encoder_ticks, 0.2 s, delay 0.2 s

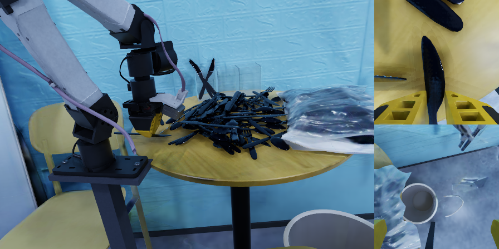R joints -13 76 99 -83 -6 -12, 276 -374 313, 50 0 -87, 1 -100 1, 94. L joints -26 70 33 -56 1 69, 136 266 26, -5 2 -100, -100 8 5, 15. Camera -416 -4 283, 88 27 -38, 25 -96 -12
1895,2918,3172,1101,1976,1911,94,1758,2848,2423,1410,2056,2837,15

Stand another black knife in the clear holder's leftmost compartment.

1895,2918,3172,1101,1976,1911,94,1763,2805,2568,1254,2050,2848,11
